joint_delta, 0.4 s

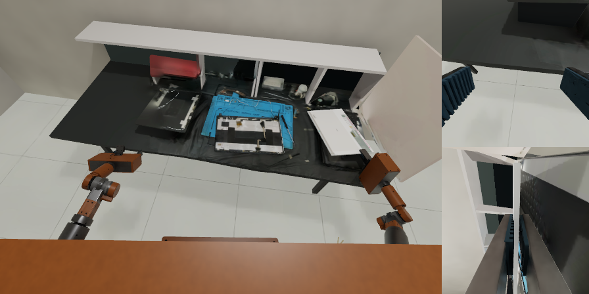R joints 107 -75 -49 -36 107 48 -37, 567 -616 74, 99 4 -16, -16 -6 -99, 5. L joints -83 -87 103 -101 14 44 -19, 548 396 77, 77 1 -64, -1 -100 -3, 88. Torso joints 37. Base. Camera 62 3 837, 57 0 -82, 1 -100 1

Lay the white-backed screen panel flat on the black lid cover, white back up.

R487493497462501500522495 B500500500
